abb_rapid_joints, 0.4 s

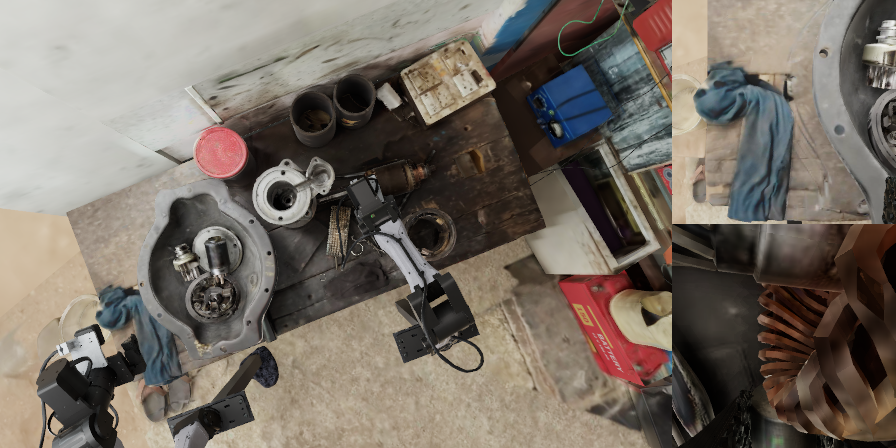R joints 10 107 66 -42 12 5, 351 -286 25, 15 -18 -97, 4 -98 19, 29. L joints 11 75 99 -85 5 10, 268 347 323, 48 0 -88, -1 -100 -1, 93. Camera 292 -147 1404, 5 -1 -100, -35 -94 0
T_ROB_R: MoveAbsJ [9.6,107.3,66.2,-41.8,11.6,5.3], vmax, fine, tool0;
T_ROB_R: g_MoveTo 28.7;
T_ROB_L: MoveAbsJ [11.0,75.2,99.0,-85.0,5.5,9.9], vmax, fine, tool0;
T_ROB_L: g_MoveTo 93.3;

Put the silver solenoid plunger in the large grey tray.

T_ROB_R: MoveAbsJ [8.7,107.1,74.2,-53.0,8.1,8.8], vmax, fine, tool0;
T_ROB_R: g_MoveTo 0.0;
